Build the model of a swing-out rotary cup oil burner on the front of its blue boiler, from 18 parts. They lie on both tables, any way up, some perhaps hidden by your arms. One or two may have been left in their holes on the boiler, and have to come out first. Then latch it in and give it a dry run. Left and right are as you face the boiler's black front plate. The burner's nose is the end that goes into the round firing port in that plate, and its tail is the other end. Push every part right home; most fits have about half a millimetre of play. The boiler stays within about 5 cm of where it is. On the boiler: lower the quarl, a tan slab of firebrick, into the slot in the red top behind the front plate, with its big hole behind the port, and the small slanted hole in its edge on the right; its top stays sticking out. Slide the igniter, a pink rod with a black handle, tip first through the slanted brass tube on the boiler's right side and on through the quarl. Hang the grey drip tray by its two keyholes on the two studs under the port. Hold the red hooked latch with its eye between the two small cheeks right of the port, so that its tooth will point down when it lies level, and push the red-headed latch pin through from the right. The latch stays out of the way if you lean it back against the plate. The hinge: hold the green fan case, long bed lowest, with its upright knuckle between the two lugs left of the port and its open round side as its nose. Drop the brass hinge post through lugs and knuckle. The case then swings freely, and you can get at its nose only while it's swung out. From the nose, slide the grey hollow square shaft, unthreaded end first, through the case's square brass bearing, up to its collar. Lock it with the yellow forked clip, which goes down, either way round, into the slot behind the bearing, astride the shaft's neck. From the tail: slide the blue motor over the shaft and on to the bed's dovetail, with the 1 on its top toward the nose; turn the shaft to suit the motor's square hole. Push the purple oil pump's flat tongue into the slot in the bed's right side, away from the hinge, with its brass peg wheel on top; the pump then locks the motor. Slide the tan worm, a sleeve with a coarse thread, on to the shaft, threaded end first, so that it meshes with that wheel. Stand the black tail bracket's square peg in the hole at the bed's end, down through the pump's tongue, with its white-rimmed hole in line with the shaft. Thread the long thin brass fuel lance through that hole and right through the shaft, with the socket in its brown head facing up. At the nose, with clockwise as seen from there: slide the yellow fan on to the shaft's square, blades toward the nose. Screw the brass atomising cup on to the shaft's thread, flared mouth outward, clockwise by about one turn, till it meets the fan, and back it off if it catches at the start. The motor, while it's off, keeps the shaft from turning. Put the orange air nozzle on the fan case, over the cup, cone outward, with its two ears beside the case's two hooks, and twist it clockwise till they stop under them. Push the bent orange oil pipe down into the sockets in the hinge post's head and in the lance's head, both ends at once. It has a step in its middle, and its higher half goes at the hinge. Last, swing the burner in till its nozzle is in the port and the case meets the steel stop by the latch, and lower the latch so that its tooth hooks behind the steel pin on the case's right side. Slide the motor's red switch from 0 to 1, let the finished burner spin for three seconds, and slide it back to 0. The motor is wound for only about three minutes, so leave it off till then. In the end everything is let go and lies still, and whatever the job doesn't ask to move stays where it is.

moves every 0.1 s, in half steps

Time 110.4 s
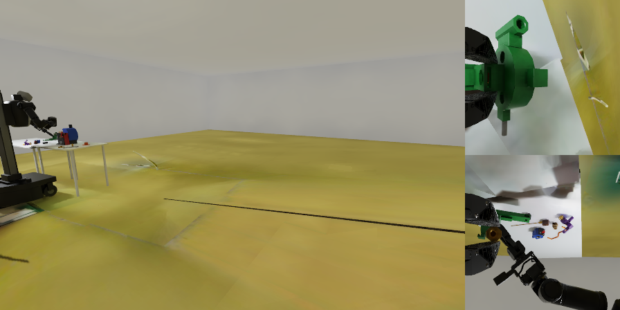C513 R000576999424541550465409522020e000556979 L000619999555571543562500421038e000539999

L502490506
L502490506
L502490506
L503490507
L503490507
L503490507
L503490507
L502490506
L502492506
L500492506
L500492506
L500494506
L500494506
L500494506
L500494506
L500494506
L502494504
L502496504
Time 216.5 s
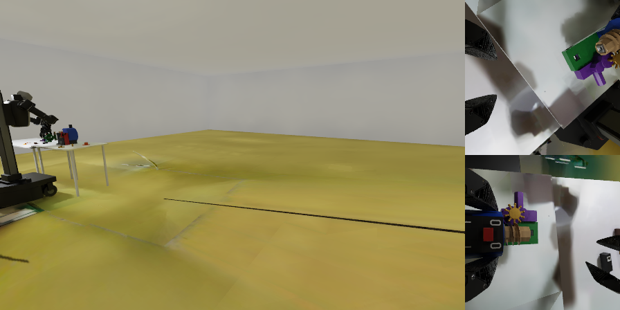C513 R000616999457587525548498588062e000545999 L000623999511594468411495455050e000527999

L417534566546540502500
L421530564546540502500
L429526558546540500500
L431524553546540500500
L439524541546540502500
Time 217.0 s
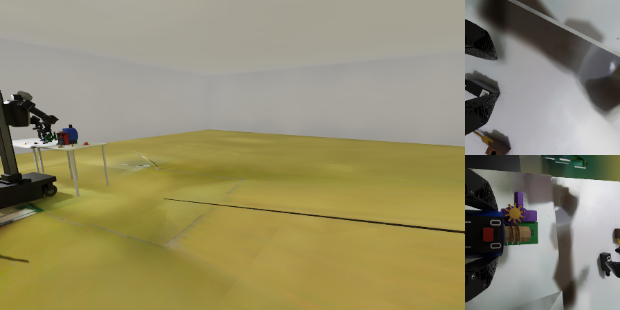C513 R000616999457587525548498588062e000545999 L000630999505600506401506488050e000522999

L448522535546540502500
L463518520539538501500
L470514511535536500500
L483510501529528501500
L488510492522522501500
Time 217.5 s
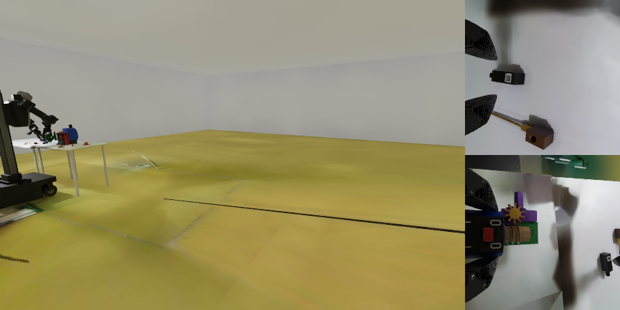C513 R000616999457587525548498588062e000545999 L000633999512591541403503522050e000518999

L498508490515516500500
L495506489509510501500
L501504491504506500500
L500504494
L502502495
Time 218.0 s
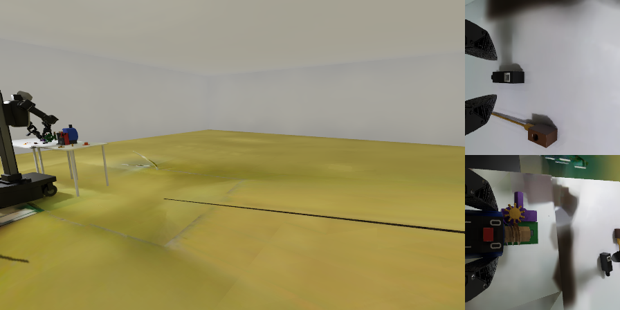C513 R000616999457587525548498588062e000545999 L000633999515587548405500531050e000518999

L500502496
L500502496
L500502496
L500502496
L500502496
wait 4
L505524513
L508548525
L507554527
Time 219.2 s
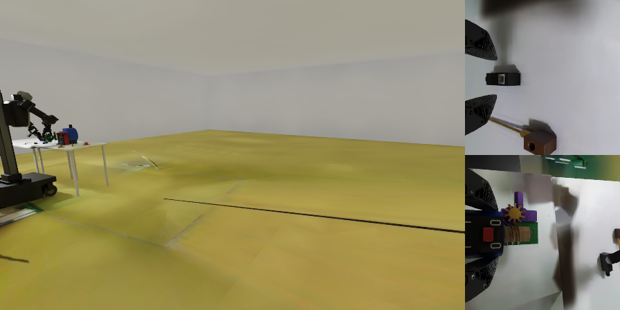C513 R000616999457587525548498588062e000545999 L000638999516587547405500531050e000521999

L505550526
L504536520
L502524514
L499514509
L499510507
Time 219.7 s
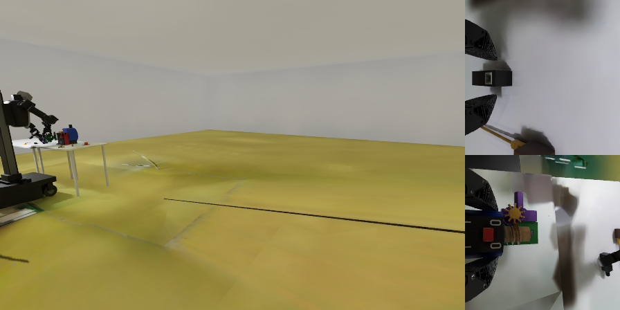C513 R000616999457587525548498588062e000545999 L000646999516587547405500531050e000527999

L500504504500498500460
L499502503500498500460
L499500503500500500460
L501500502500500500478
L501500502500500500479
